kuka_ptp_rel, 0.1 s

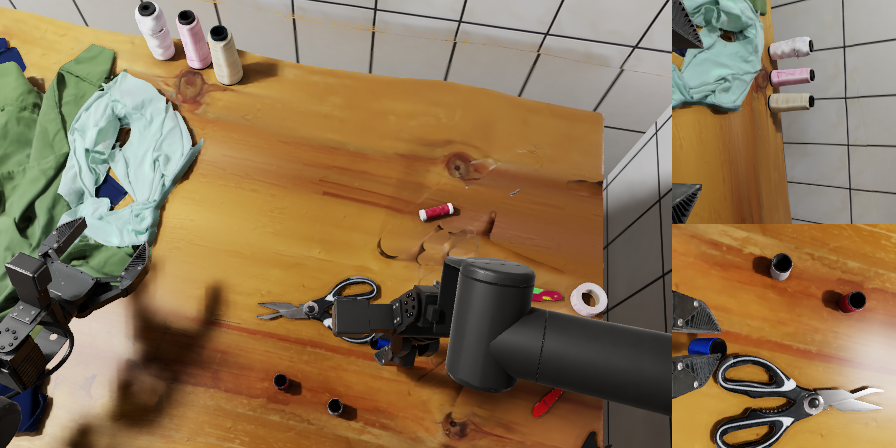R joints -96 -49 107 -128 -47 57 34, 362 -97 55, -1 24 -97, 99 14 2, 21. L joints 30 47 15 -124 44 15 0, 480 336 124, 94 -24 -26, -25 -97 -3, 108. Camera 150 -49 949, 41 5 -91, 12 -99 0

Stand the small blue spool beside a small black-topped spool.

R: PTP_REL {A1 2.35, A2 -4.79, A3 0.63, A4 0.52, A5 1.47, A6 -8.41, A7 0.42}
R: GRIP(8.3)
